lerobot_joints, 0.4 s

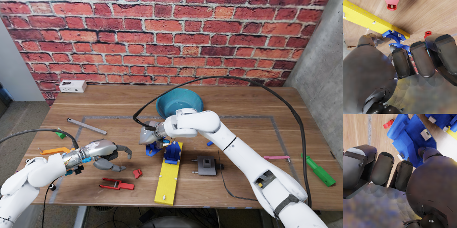R joints -11 -19 -49 -89 -66 44 41, 535 96 120, 25 -9 -97, -40 -92 -2, 15, tips -16 -144 244, -15 -167 245, -3 -137 150, 18 -140 143, 34 -151 127. L joints 69 51 -4 -99 14 -36 -18, 438 195 140, -8 -60 -80, 96 -25 9, 35, tips -47 144 238, -46 186 238, -19 146 142, 0 150 131, 19 159 122. Camera 41 8 890, 66 1 -75, 2 -100 0
{"right_j1.pos": -10.9, "right_j2.pos": -19.0, "right_j3.pos": -49.0, "right_j4.pos": -88.6, "right_j5.pos": -65.8, "right_j6.pos": 43.9, "right_j7.pos": 40.5, "right_grip.pos": 16, "right_thumb_x.pos": -16.3, "right_thumb_y.pos": -143.5, "right_thumb_z.pos": 244.2, "right_index_x.pos": -14.9, "right_index_y.pos": -166.9, "right_index_z.pos": 244.8, "right_middle_x.pos": -3.4, "right_middle_y.pos": -137.1, "right_middle_z.pos": 150.0, "right_ring_x.pos": 18.2, "right_ring_y.pos": -140.3, "right_ring_z.pos": 142.8, "right_little_x.pos": 34.3, "right_little_y.pos": -151.4, "right_little_z.pos": 126.6, "left_j1.pos": 68.5, "left_j2.pos": 51.4, "left_j3.pos": -4.4, "left_j4.pos": -99.2, "left_j5.pos": 14.1, "left_j6.pos": -35.6, "left_j7.pos": -17.8, "left_grip.pos": 37, "left_thumb_x.pos": -46.5, "left_thumb_y.pos": 143.9, "left_thumb_z.pos": 238.0, "left_index_x.pos": -45.8, "left_index_y.pos": 186.2, "left_index_z.pos": 237.6, "left_middle_x.pos": -19.1, "left_middle_y.pos": 145.8, "left_middle_z.pos": 141.9, "left_ring_x.pos": 0.0, "left_ring_y.pos": 150.1, "left_ring_z.pos": 131.3, "left_little_x.pos": 18.9, "left_little_y.pos": 158.8, "left_little_z.pos": 122.1}

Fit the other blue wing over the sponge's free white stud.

{"right_j1.pos": -17.2, "right_j2.pos": -37.0, "right_j3.pos": -38.7, "right_j4.pos": -106.9, "right_j5.pos": -53.0, "right_j6.pos": 50.6, "right_j7.pos": 43.0, "right_grip.pos": 0, "right_thumb_x.pos": -16.3, "right_thumb_y.pos": -143.5, "right_thumb_z.pos": 244.2, "right_index_x.pos": -14.9, "right_index_y.pos": -166.9, "right_index_z.pos": 244.7, "right_middle_x.pos": -3.4, "right_middle_y.pos": -137.2, "right_middle_z.pos": 150.0, "right_ring_x.pos": 18.2, "right_ring_y.pos": -140.3, "right_ring_z.pos": 142.8, "right_little_x.pos": 34.2, "right_little_y.pos": -151.5, "right_little_z.pos": 126.6, "left_j1.pos": 58.7, "left_j2.pos": 41.5, "left_j3.pos": 8.2, "left_j4.pos": -84.1, "left_j5.pos": 15.4, "left_j6.pos": -50.2, "left_j7.pos": -13.1, "left_grip.pos": 39, "left_thumb_x.pos": -46.5, "left_thumb_y.pos": 144.1, "left_thumb_z.pos": 238.0, "left_index_x.pos": -45.5, "left_index_y.pos": 185.4, "left_index_z.pos": 237.5, "left_middle_x.pos": -19.1, "left_middle_y.pos": 145.8, "left_middle_z.pos": 141.9, "left_ring_x.pos": 0.0, "left_ring_y.pos": 150.1, "left_ring_z.pos": 131.3, "left_little_x.pos": 18.9, "left_little_y.pos": 158.8, "left_little_z.pos": 122.1}
